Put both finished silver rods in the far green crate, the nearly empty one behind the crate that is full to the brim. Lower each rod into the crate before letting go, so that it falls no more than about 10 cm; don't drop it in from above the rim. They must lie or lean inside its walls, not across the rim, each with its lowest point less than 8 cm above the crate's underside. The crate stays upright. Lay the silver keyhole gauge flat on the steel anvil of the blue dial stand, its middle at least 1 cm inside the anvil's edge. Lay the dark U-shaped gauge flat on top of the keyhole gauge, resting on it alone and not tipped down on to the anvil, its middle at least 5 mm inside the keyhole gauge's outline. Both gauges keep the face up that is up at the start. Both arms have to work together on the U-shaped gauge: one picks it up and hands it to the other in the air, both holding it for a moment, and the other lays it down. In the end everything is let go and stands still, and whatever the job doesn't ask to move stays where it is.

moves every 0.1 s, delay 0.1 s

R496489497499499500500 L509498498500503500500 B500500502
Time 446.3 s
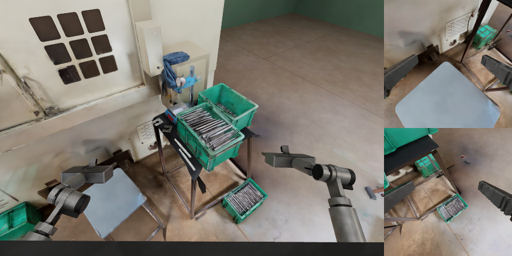C547 R596676377500570572600502498092e600632252 L399684365499566575600500502093e395634236 E500547

R495476496499498500500 L520496496499506501500
R491462493498495499493 L533492494498510501495
R487449490496494499493 L543490491497513501495
R481449488496494499493 L548489490497515501493
R474453487497493499495 L552488490498516501495
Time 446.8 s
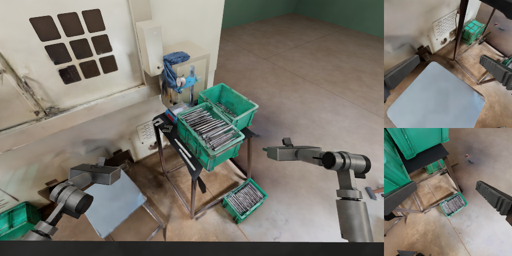C547 R589656371495574567600500508083e599630257 L417680362513568572598501482085e392634238 E500547

R467465485496492499495 L552488490498517501494
R461474484496492499500 L552488489497517502495
R454485483496492499500 L552487490497516502494
R448492482495492499500 L553486490497516501500
R445496481495492499495 L552486490498517501494
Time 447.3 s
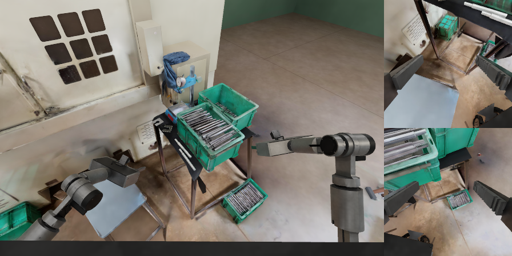C547 R565644361487580558597499524079e592627265 L445673357532572561588502452076e391632248 E500547

R443498481495491499495 L552486490498517501495
R442499481495491499495 L552487490497516501494
R442499481496492499500 L553486490497516501495
R446499482496492499500 L546487491498514501495
R449499483496492499500 L540489492499513501500
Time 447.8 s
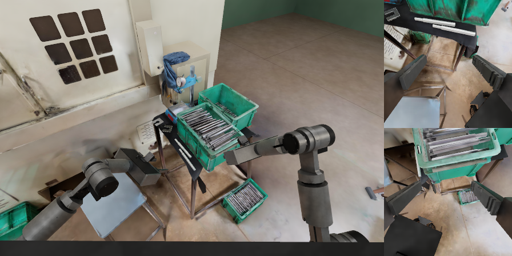C547 R533644350480585548592499540071e577625270 L472666353547575546570500429065e395629262 E500547

R463498488497495499500 L529493494499510501500
R474499492498497500500 L520494495499506501500
R485499496498498500500 L513496496499504501500
R491499498 L509498497
R496499500 L504499498
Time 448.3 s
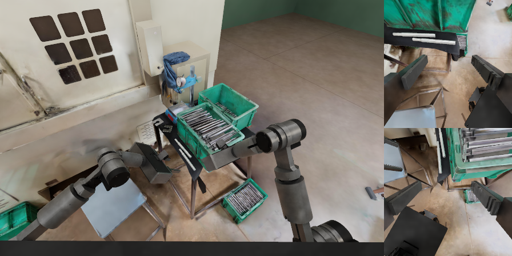C547 R520644345478587543589500546071e569622271 L482663351551576540562500421064e399627269 E500547

L502500498
R502500501 L501501498
R502500501 L501501498
hold
hold
hold
L501500498
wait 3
B505499503
B510497507
B514496510
B517495512
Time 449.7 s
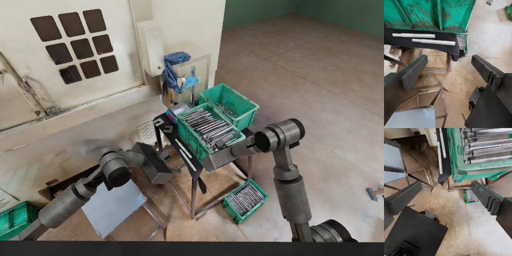C547 R519644346478588543589500547071e568622273 L482663352551577540562500421064e400627270 E500547

B518495513
B518495513
B518495513
B517494513
B517494513
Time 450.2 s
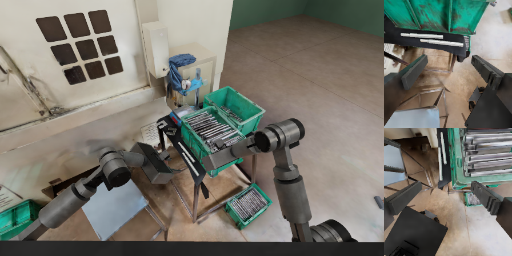C546 R525646349477588543588500547071e575624276 L488665353550577540562500422064e406629271 E500547

B517494513
B517495513
B518495513
B518495513
B518494513
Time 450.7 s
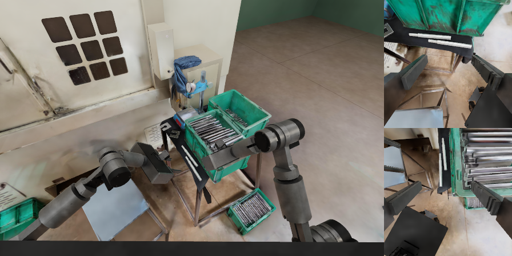C547 R521644347478588543588500547071e570622274 L483663351550577540562500422064e402627269 E500547

B517494513
B517494513
B517495513
B517495513
B518495513
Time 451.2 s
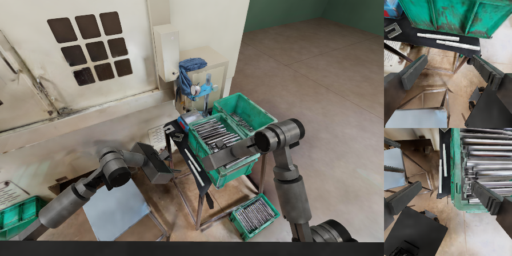C547 R524644350478588543588500547071e573623276 L486664355551577540562500421064e404627273 E500547

B518495513
B518494513
B517494513
B517494513
B517495513
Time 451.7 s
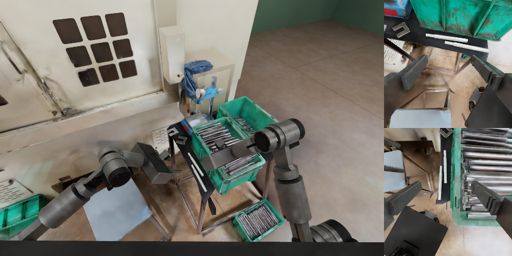C546 R523644347478588543589500546071e571623273 L486664352551577539561500421064e403627272 E500547

B517495513
B517495513
B517494513
B517494513
B518494513
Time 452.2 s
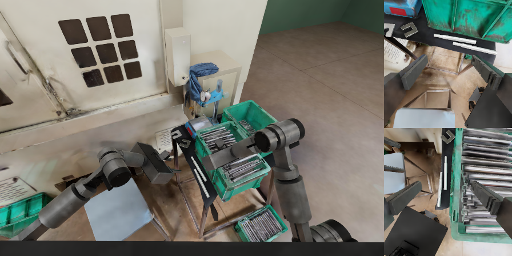C546 R522646345478588543589500546071e570625271 L484666350551577539561500421064e401629269 E500547

B518494513
B518495513
B517495513
B517495513
B517494513
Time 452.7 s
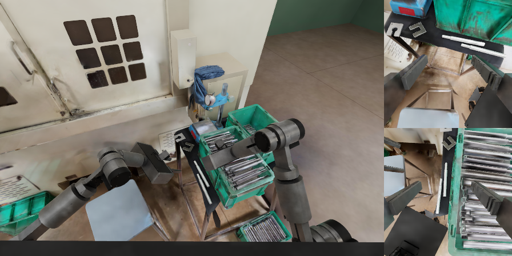C546 R523645347478588543588500547071e572623274 L485664352550577540562500422064e403628270 E500547

B517494513
B517494513
B517495513
B517495513
B518495513
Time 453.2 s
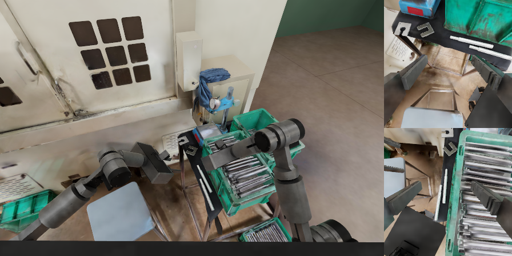C546 R523644351478588543589500546071e572622277 L486663356551577539561500421064e403627276 E500547

B518494513
B518494513
B517494513
B517494513
B517495512
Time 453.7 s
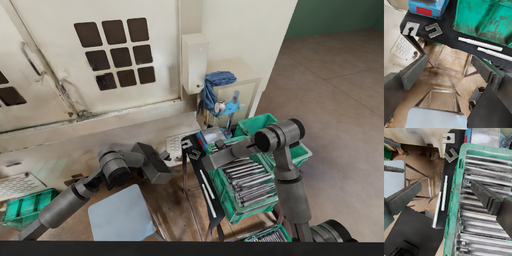C547 R522647347478588543589500546071e571625273 L485666352551577539561500421064e402629271 E500547

B517495512
B517495513
B517495513
B517495513
B517495513
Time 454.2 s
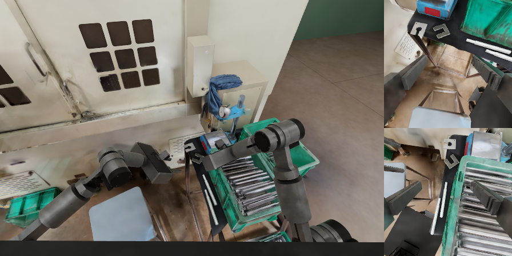C546 R524643349478588543589500546071e573622275 L486663354551577540562500421064e404626272 E500547

B518495513
B518495513
B518495513
B518495513
B517495513
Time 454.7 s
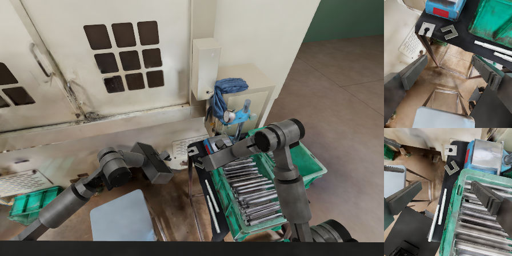C546 R520650347478588543589500546071e569629273 L483670352551577539561500421064e400633271 E500547

B517496513
B517496513
B518496513
B518496513
B518495513
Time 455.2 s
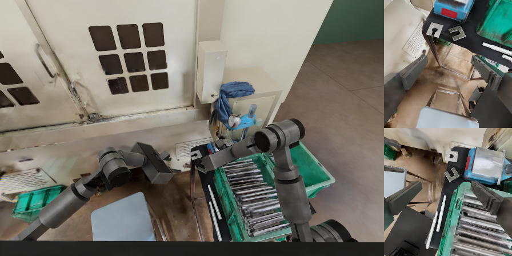C546 R522646351478588543589500546071e571625277 L485666356551577539561500421064e402629274 E500547

B518495513
B513497509
B508498505
hold
hold
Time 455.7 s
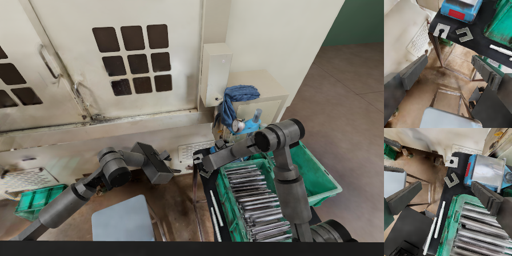C547 R523646347478588543589500546071e572625274 L486666352551577539561500421064e403629271 E500547

hold
hold
R497507506
R495515513500502500500
R492526521500504500500
R489533527500504500500
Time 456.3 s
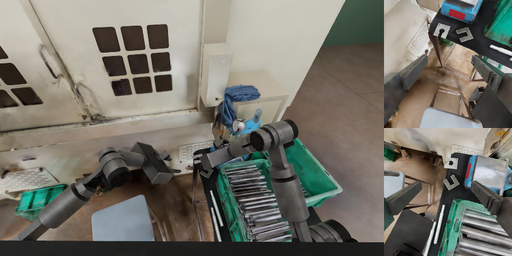C547 R521651351479588543590500544071e571624274 L486666352551577539561500421064e403629271 E500547

R488537531500505500500
R487540533501505500500
R488541532500505500500
R489539530500505500500
R490536524
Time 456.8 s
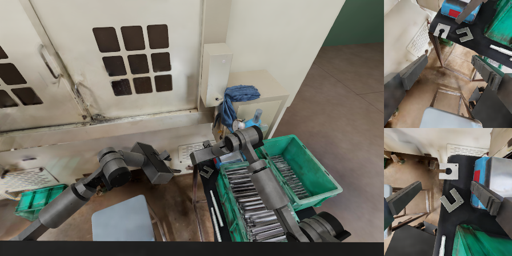C547 R514675370483588545594500535071e567621277 L486666352551577539561500421064e403629271 E500547

R492536519
R495526512
R498517507
R499510504
R500506502
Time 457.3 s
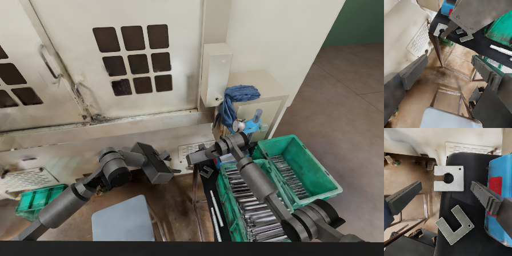C547 R512688376484588545594499534071e565617282 L486666352551577539561500421064e403629271 E500547

R499503501
hold
hold
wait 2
R502504502500501500495
R503508504500501500495
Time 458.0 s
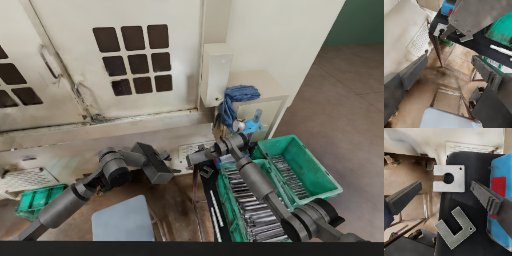C547 R512690376484587546594500534068e564616283 L486666352551577539561500421064e403629271 E500547

R501509503
R500508503
R499505502500500500495
R499503501500500500495
R500501500500500500490
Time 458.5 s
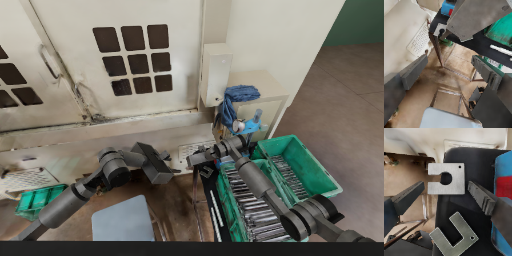C547 R512693378484588546594499533062e564615284 L486666352551577539561500421064e403629271 E500547

R500500500500500500490
R500500500500500500490
R500500500500500500490
R500500500500500500495
R500490498500501500487
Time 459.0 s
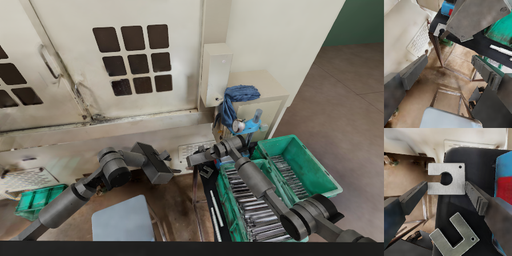C547 R512693378484587546594499533054e564615283 L486666352551577539561500421064e403629271 E500547

R499481496500501500487
R501470487500503500487
R504459480500506500490
R514466485500506500490
R523478490499505500490
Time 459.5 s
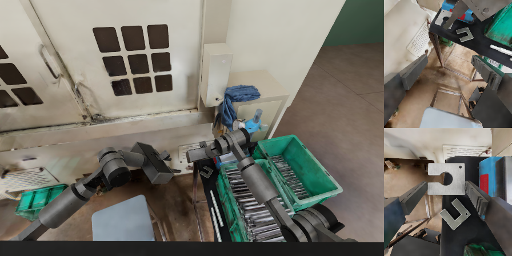C547 R513678373487587547596500527054e565619279 L486666352551577539561500421064e403629271 E500547

R534491499500504500490
R542501506500503500490
R545506508500503500490
R545506509
R533506507500502499490
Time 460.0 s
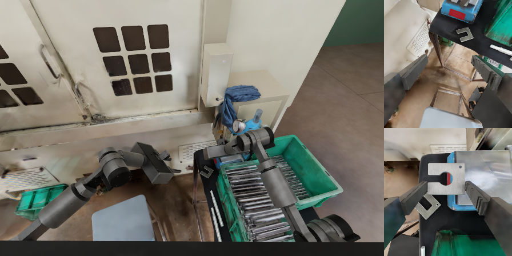C547 R534676374490587548598500521054e574623277 L486666352551577539561500421064e403629271 E500547

R521506505
R510505503
R506505503
R502503502
hold
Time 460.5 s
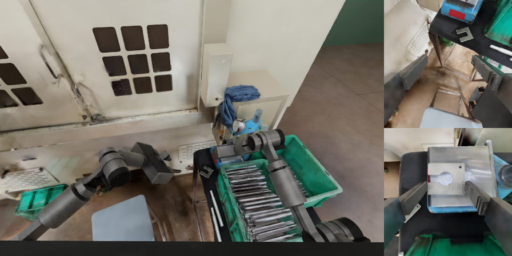C547 R542679376491587548598499519054e579625277 L486666352551577539561500421064e403629271 E500547

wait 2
R500501500
hold
R500502500
R500502500
R500501500500500501514
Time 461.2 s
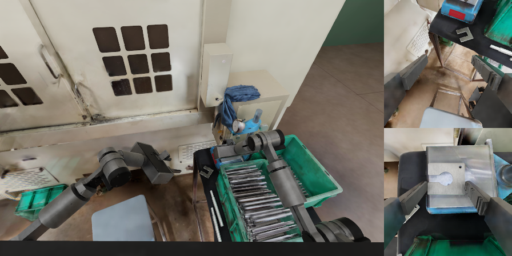C547 R542679376491587548598499519054e579625277 L486666352551577539561500421064e403629271 E500547

R500500500500500501512
R500500500499500500507
hold
hold
hold
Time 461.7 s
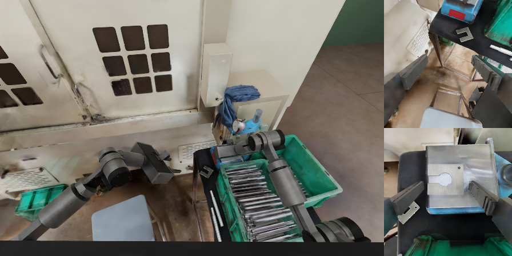C547 R542679376491588548598500519065e579625277 L486666352551577539561500421064e403629271 E500547

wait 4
R500497499
R500493497
R492494495
R484496493
R474491487500498500500 L510504500500497500500
R466485482500496500500 L520508500500494500500
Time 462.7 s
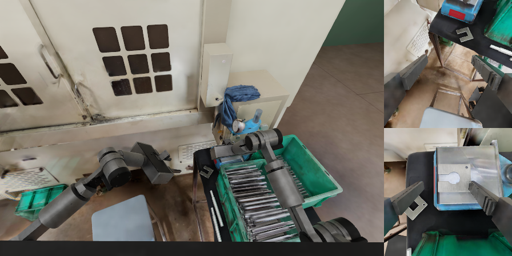C547 R537676374491588547598500520065e577624277 L486666352550577540562500422064e405629270 E500547

R476470479500483500500 L534513499499490501500
R490457477500471500500 L545516499499486501500
R498452478500469500500 L549518499499484500500
R499450478500469500500 L549521500499484501500
R500458478500469501500 L539524504500490501500
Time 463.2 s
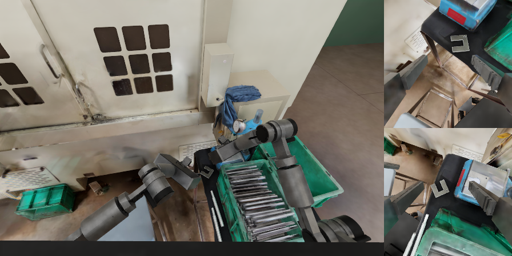C547 R528657361472588539580500560065e580624279 L507676352538579549580500440064e427629265 E500547

R500467479500469501500 L529528508500496500500
R501479481500469500500 L515524509
R501489482500468500500 L507517507
R502495484500471500500 L504509506
R501498485500473500500 L502506503
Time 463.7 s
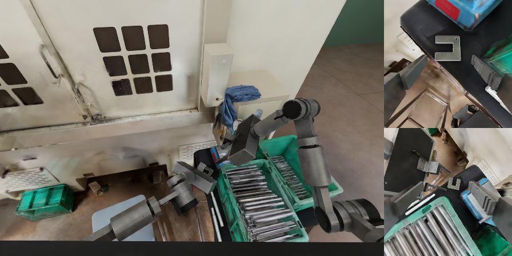C547 R529644349453588513526499597065e589617288 L518689355534579551583500445064e440624267 E500547

R499503490500483500500 L501502502
R498507495500492501500
R498507498500496500500
R498507499
R498504500 Le496500504
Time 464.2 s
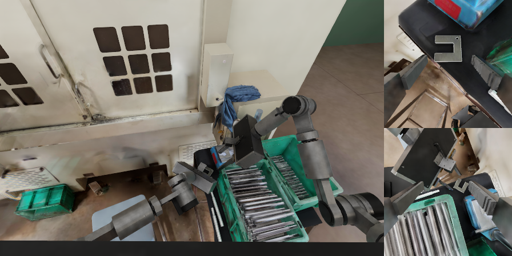C547 R528646346452588504508499600065e591616291 L518689356534579551583500445064e440624267 E500547

Le496500504
hold
hold
hold
L501504503500500500495
L502508506500499500495
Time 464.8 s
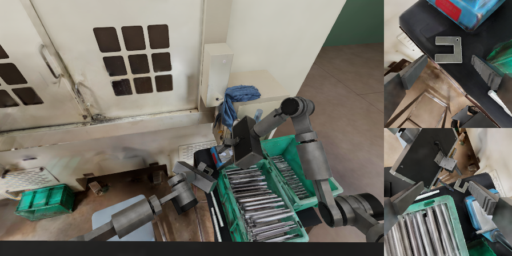C547 R528647346452588504508500600065e591616290 L518689356534579551583500445063e440623268 E500547

L502509505
L502507504
L501505502500500500495
L501503501500500500495
L501501501500501500490
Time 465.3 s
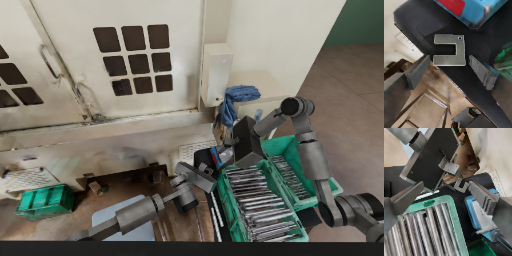C547 R528647346452588504508500600065e591616290 L520693358534579551584500445055e441621271 E500547

L500500501500501500490e497500504
L500500500500500500490
L499500500500500500490
L500500500500500500490
L500501500500500500495
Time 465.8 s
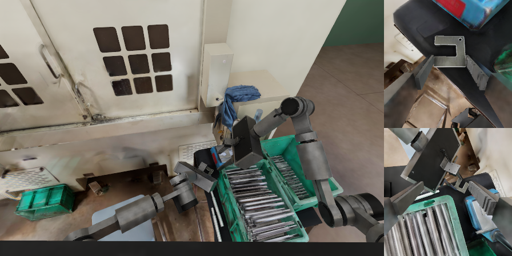C547 R528647346452588504508500600065e591616290 L519693359534579551584499445045e440621271 E500547

L500500500500500500495
L498492499500500500489
L497484498500501500489
L497483497500509500489
L497483495500516500490
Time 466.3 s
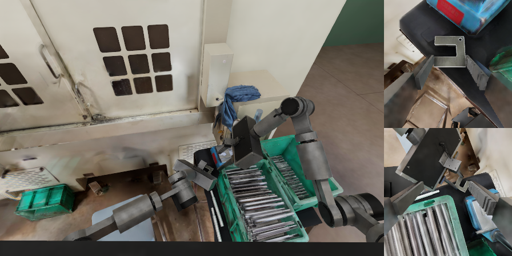C547 R528647346452588504508500600065e591616290 L519688358536579550582499442045e438622272 E500547

L497478494500522500490
L496473493500527500490
L495472493500528500490
L495471494500529500490e478482531
L496472493500529500490e487477530
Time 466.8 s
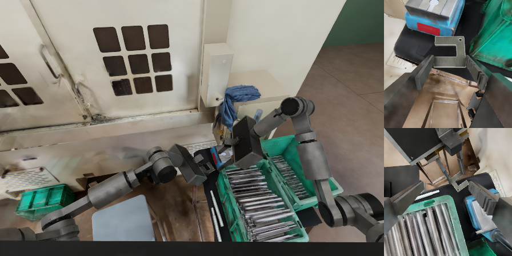C547 R528647346452588504508500600065e591616290 L517675354555579528546500411045e423619284 E500547

L498472493500528500490
L500468490500525500490
L502463488500522500490
L502472491500516500490
L502482494500510500490
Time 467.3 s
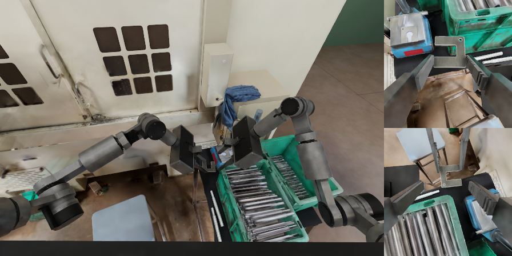C547 R528647346452588504508500600065e591616290 L517658348562579499497501400045e420606298 E500547

L501490496500506500490
L502494498500503500490
L501497499
hold
hold
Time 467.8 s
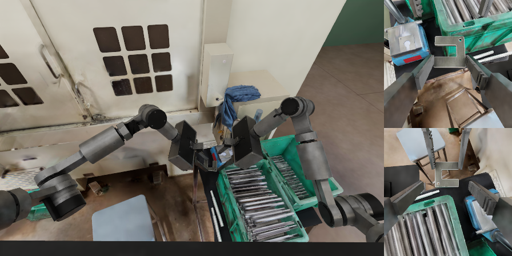C547 R528647346452588504508500600065e591616290 L517655347561579495491500400045e421602301 E500547

hold
R497509500500500500495
R493518501500500500495
R493518500
R494516500
R496511500500500500495
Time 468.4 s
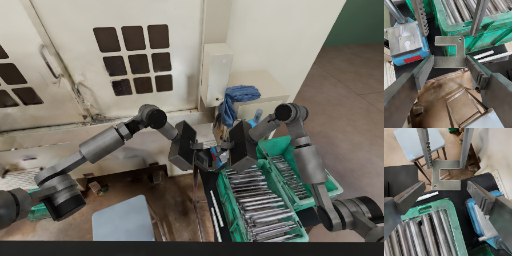C547 R525654347452588505508499600060e590618288 L517655347561579495491500400045e421602301 E500547

R498507500500500500495
R499503500500500500490
R500501500499500500490
R500500500500500500490
R500500500500500500490
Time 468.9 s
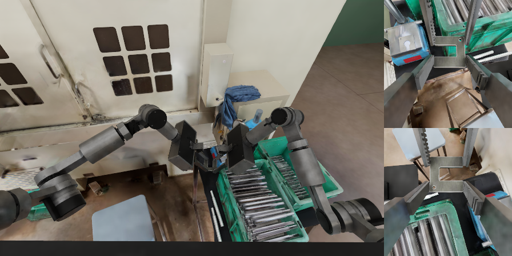C547 R525656346452588504509500600046e589619287 L517655347561579495491501400045e421602301 E500547

R500500500500500500490
R500499500500500501495
R500500499500500500495 L500500500500500500516
R499500500500500500495 L500500500500500499516
R500500500500500500505 L500500500500500500510
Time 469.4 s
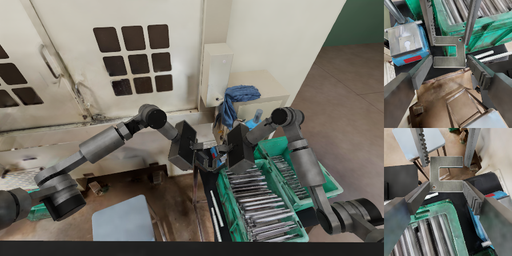C547 R525656346452588504509500600046e589619287 L518655347562579495491501400060e421602301 E500547

hold
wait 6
R500500500500500500490 L493492501
L486483501
R499500504500506500490 L472489503500493499500
R499500508500512500490 L460499505500485499500
